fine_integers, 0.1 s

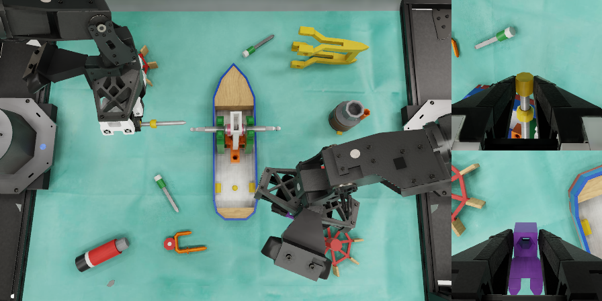R -134 -111 117, -25 9 -97, 36 93 -1, 17. L 21 170 146, -39 2 -92, 92 7 -39, 13. Camera -133 2 687, 19 1 -98, 1 -100 -1
-13383,-11086,11683,-5271,-28327,-570,1733,2118,16981,14611,-19182,-20488,3716,1321

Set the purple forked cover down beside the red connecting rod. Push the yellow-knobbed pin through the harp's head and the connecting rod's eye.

-13464,-10994,7729,-5231,-28329,-577,228,2108,16889,14750,-19235,-20482,3744,0
